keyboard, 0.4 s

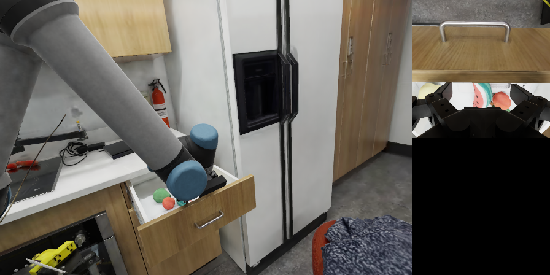R -90 421 614, -22 90 37, -86 0 -52, 85. Camera 378, -4 32 95, 99 13 0

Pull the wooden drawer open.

> d27 r1 s46
